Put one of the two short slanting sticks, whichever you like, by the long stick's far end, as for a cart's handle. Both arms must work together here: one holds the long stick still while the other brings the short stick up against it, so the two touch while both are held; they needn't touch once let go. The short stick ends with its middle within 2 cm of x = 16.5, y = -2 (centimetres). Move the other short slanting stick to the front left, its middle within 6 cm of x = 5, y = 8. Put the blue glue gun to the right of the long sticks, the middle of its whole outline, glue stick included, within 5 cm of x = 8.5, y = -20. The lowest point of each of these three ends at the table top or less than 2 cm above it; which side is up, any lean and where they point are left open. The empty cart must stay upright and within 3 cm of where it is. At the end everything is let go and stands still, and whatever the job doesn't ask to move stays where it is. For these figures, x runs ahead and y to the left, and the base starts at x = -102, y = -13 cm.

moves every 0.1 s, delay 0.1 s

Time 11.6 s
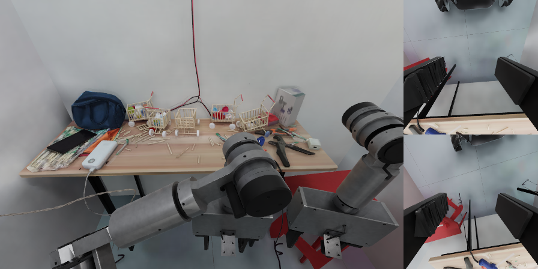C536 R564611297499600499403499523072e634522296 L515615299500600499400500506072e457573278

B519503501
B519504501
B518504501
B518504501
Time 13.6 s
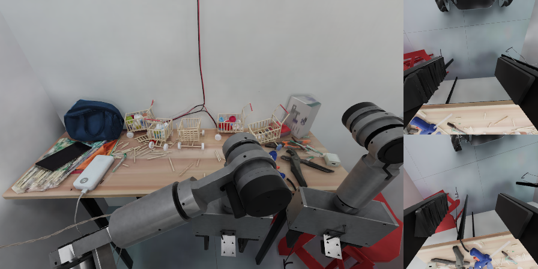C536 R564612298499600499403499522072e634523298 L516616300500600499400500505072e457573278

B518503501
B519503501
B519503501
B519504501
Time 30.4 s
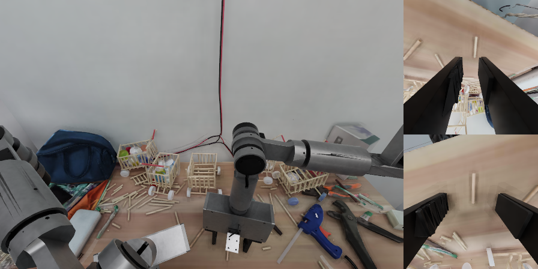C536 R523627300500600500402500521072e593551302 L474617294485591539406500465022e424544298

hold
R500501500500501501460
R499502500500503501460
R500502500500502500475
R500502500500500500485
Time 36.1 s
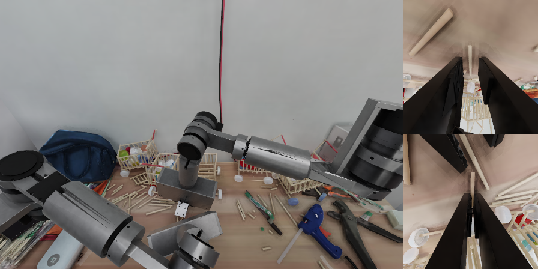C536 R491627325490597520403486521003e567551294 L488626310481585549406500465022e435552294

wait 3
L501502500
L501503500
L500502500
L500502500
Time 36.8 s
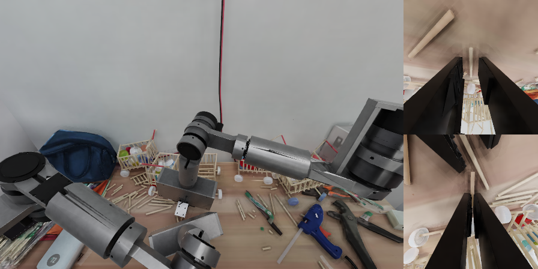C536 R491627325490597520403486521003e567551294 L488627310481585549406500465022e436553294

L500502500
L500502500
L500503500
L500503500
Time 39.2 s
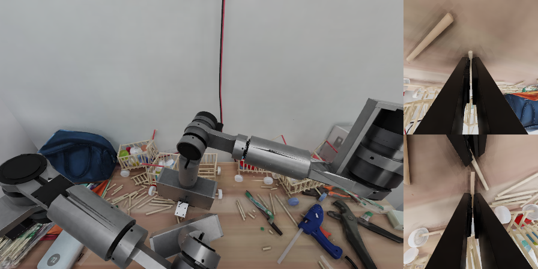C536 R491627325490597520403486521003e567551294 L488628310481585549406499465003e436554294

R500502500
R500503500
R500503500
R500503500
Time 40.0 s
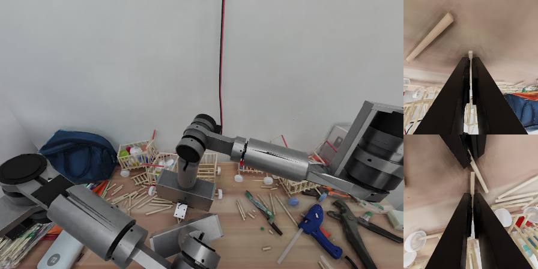C536 R490628325490598520403486521003e566551294 L488628310481585549406499465003e436554294

R498501499
R498500499
R498500499
R500500500
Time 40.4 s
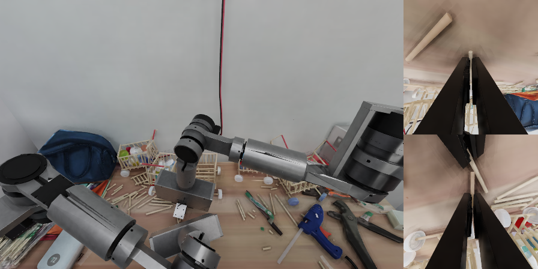C536 R489628325491598520403486520003e565551293 L488628310481585549406499465003e436554294

R500500500
hold
hold
R500500500500500500510 L500500500500500500514
R500500500500500500510 L500500500500500500514
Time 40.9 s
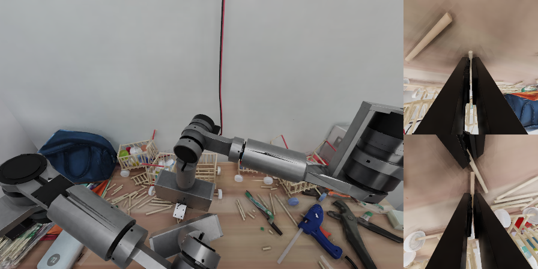C536 R489628325491598520403486520007e565551293 L488628310481585549406499465008e436554294

hold
hold
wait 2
R500493500 L499493497
R500486500 L498484494
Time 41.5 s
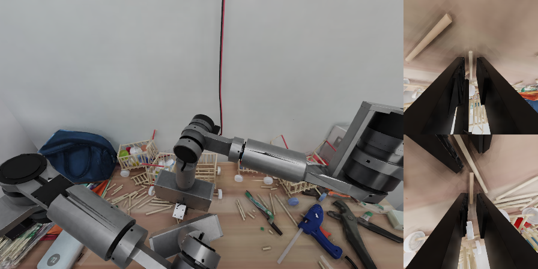C536 R489628324490598520403486520013e566551294 L488628310481585549406499465016e436553294

R512477495500500500540 L487475488
R524470490500500500540 L477468483
R526466487501500500526 L473465485
R525465482501500500513 L471465487
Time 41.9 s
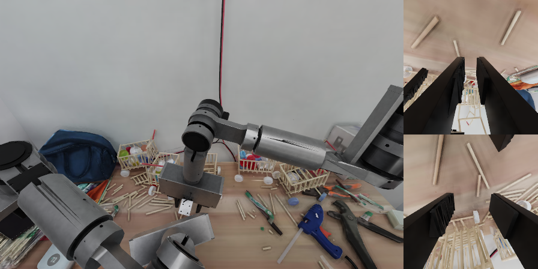C536 R495617320490598519403486520058e572546297 L481616304481585549406499465016e432548296

R524469486 L474469491
R523472491 L477472495
R513485496 L487485498
R503497500 L498497500e498505501
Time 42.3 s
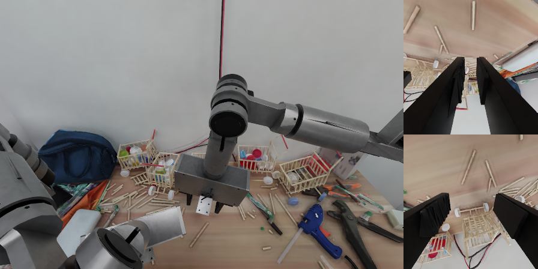C536 R505605315491598520403487520066e582539299 L470603300481585549406499465016e424542298

Le500506501
hold
hold
hold
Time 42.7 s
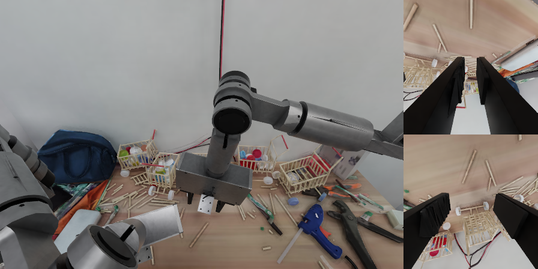C536 R505604315490597520403486520066e584539300 L470603300481585549406499465016e424543298

R506502502499501500500e505502501
R523506508499506499500e518506505
R546511514499511498500e535510507
R566515517499515497500e551513507
R581518516499519496500e561515504
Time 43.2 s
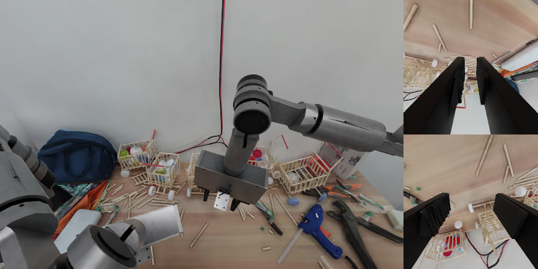C536 R520608319495598520406489532066e594542301 L470603300481585549406499465016e424543298

R591520511499520495500e568516498
R597519505500521495500e571515491
R596517497501521494500e569513485
R587514491501519494500e561510480
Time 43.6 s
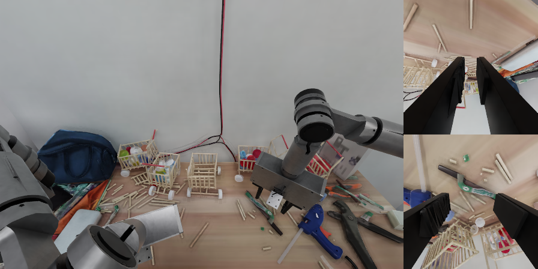C536 R559615322509598519420496560066e622548300 L470603300481585549406499465016e424543298

R574510488501516495500e551507479
R556506488501512495500e538504482
R533504492501507497500e521502489
R511502497e508501495
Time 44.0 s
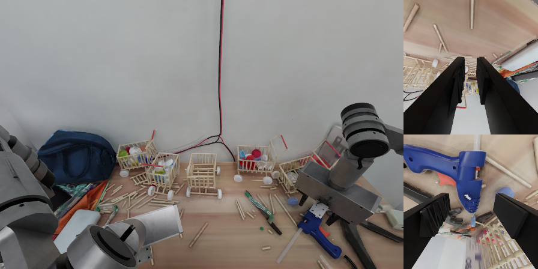C536 R588619318520596518434500575066e641551293 L470603300481585549406499465016e424543298

hold
hold
hold
hold
R500505503500500500492
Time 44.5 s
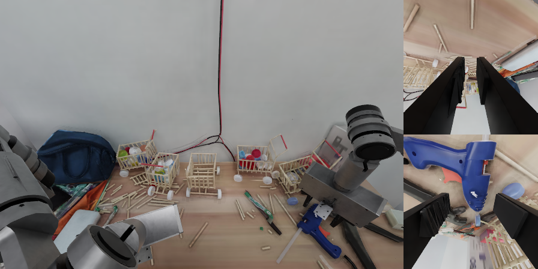C536 R590619318521596518435500576066e643551292 L470603300481585549406499465016e424543298

R499511506501500500492
R499509504
R500509500
R500512500
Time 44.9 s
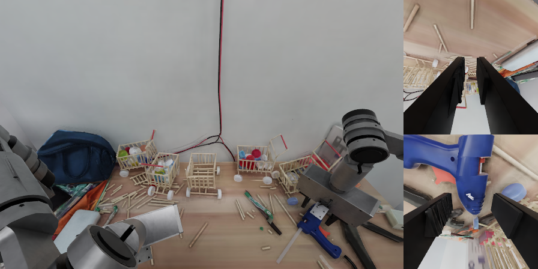C536 R589623319521596519435499576059e643552292 L470603300481585549406499465016e424543298

R500514500
R500511500
R500504499499500500460
R500501499499500500460
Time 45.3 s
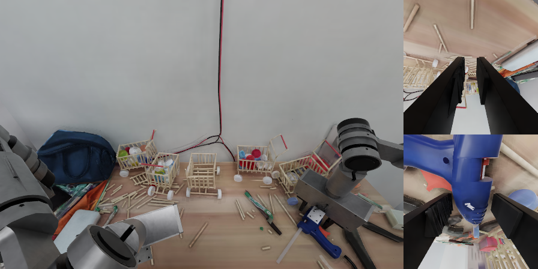C536 R589627319521596518435499576051e643554292 L470603300481585549406499465016e424543298

R500501500500500500460
R500500500500500500460
R500500500500500500460
R499492501
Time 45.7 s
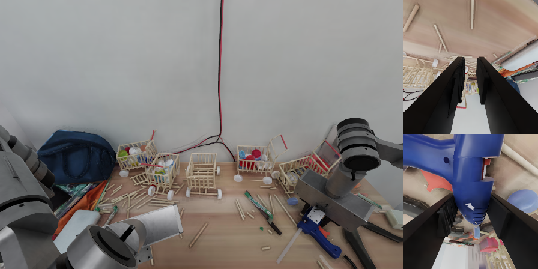C536 R589627319521596518435499576043e643554292 L470603300481585549406499465016e424543298

R499484500
R492480498
R485478496
R481477496e484487509
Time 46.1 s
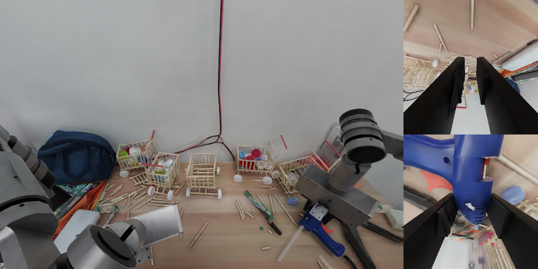C536 R587621318521596518436500577043e641551293 L470603300481585549406499465016e424543298

R481477495e483485509
R490486498
R497497501
hold
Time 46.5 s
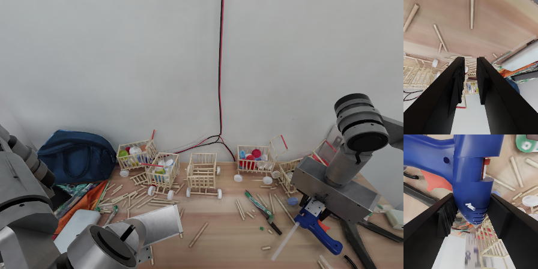C536 R581613316520596518435500576043e635548296 L470603300481585549406499465016e424543298

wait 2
R494502501e495501502
R479506503500499500490e481502508
R461511504499497500490e464503513
R446515503499496500490e451504515
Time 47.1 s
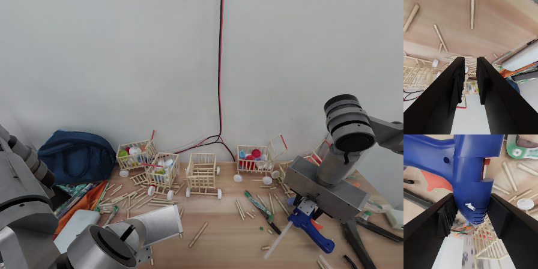C536 R575615318520596518434500576043e629548298 L470603300481585549406499465016e424543298

R438518501499496500490e442505513
R437518497500496500490e440506509
R442516493501496500490e445505504
R455513491500496500490e456504500
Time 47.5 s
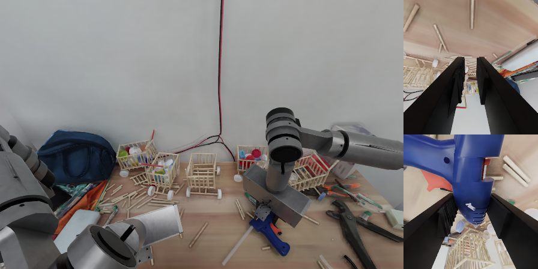C536 R549622318519596519431499572043e607550303 L470603300481585549406499465016e424543298

R473508494e473503499
R490504498e489501499
hold
hold
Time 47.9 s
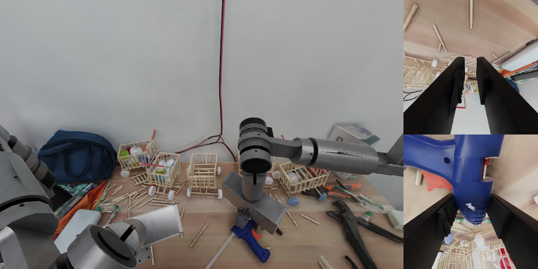C536 R539625316518596520429499570043e596551302 L470603300481585549406499465016e424543298

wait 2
R500501500
R501502500
R501502500
R500503499
R500503499
R500503500
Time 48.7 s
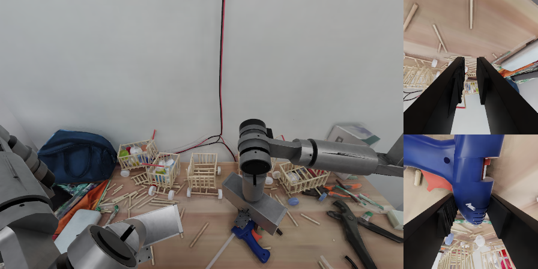C536 R540626316519596519429500570043e596551302 L470603300481585549406499465016e424543298

R500503500
R500503500
R500503500
R500503500
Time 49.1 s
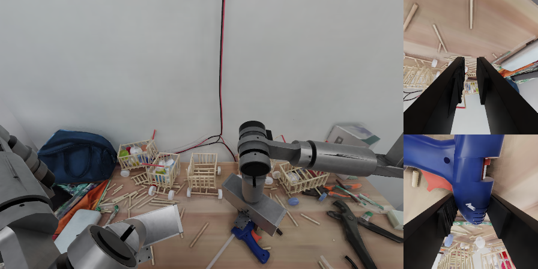C536 R540627316519596519429500570043e596552302 L470603300481585549406499465016e424543298

R500502500
R501502500
R500500500
R500500500
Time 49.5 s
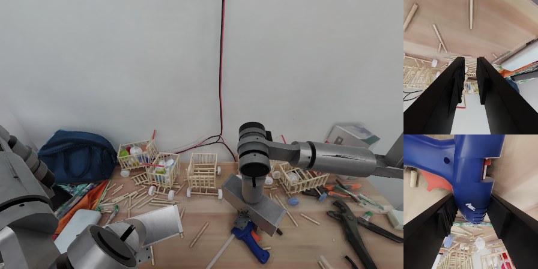C536 R540628316519596519429500570043e596552302 L470603300481585549406499465016e424543298

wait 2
R500501500500500500522
R500500500500500500522
R500500500500500500512
hold
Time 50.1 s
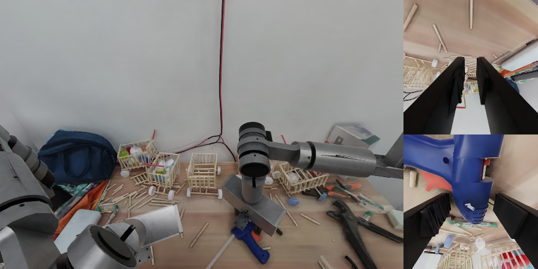C536 R540628316519596519429500570065e596552302 L470603300481585549406499465016e424543298

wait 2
R501485500
R500470500
R506463491
R513460480
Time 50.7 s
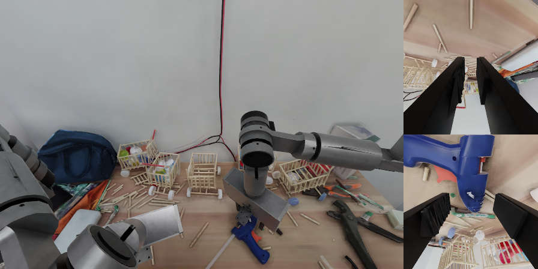C536 R540620315519596519429500570065e596548302 L470603300481585549406499465016e424543298

R508477489
R501495499
hold
hold
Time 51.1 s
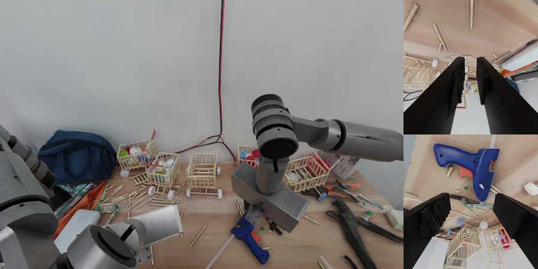C536 R543611311519596520429500570065e599544303 L470603300481585549406499465016e424543298

hold
hold
hold
hold
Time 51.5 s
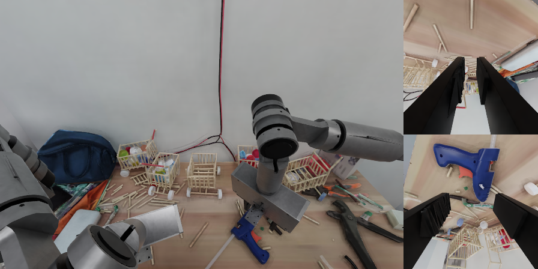C536 R543611311519596520429500570065e599544303 L470603300481585549406499465016e424543298

hold
hold
hold
hold
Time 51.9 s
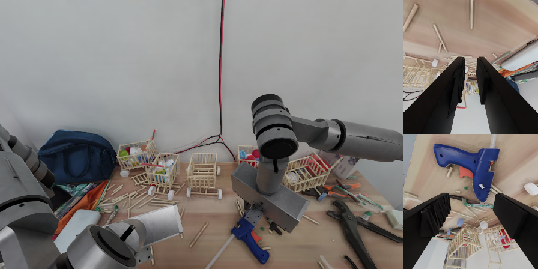C536 R543611311519596520429500570065e599544303 L470603300481585549406499465016e424543298

hold
hold
hold
hold
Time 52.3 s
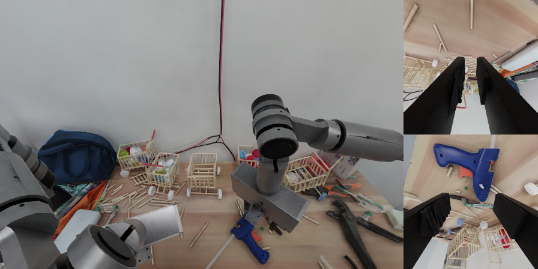C536 R543611311519596520429500570065e599544303 L470603300481585549406499465016e424543298

done
